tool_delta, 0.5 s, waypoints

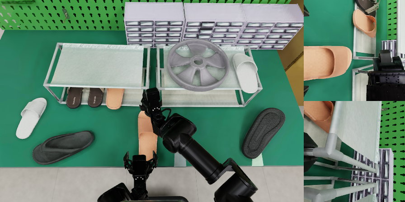R -16 829 473, -23 37 90, 97 -1 25, 12. L -40 875 207, -3 48 88, 100 1 3, 104. Camera 969, 1 89 46, 100 -1 0

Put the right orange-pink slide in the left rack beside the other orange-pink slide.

R500500500500500500488 L474528483499497499501
